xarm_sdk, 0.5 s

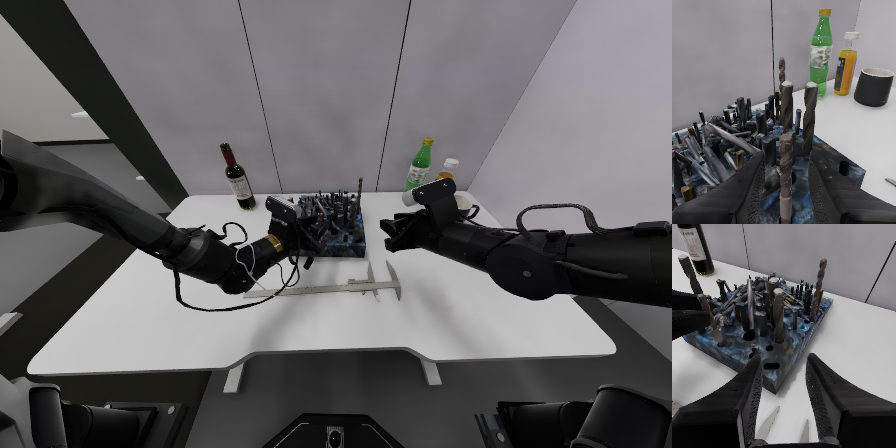R 311 -130 186, 78 44 -44, 50 -87 0, 32. L 360 30 139, 77 -59 -22, -61 -79 0, 31. Camera 17 -11 456, 73 0 -68, 0 -100 0
right.set_servo_cartesian([310.8, -130.3, 186.1, 179.6, -63.9, 30.1])
right.set_gripper_position(274)
left.set_servo_cartesian([360.3, 30.0, 139.1, -178.7, -77.4, -38.8])
left.set_gripper_position(270)

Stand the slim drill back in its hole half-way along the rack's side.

right.set_servo_cartesian([310.9, -130.3, 186.4, 179.6, -63.9, 30.1])
right.set_gripper_position(276)
left.set_servo_cartesian([327.9, 54.4, 147.2, -178.2, -75.5, -39.4])
left.set_gripper_position(277)
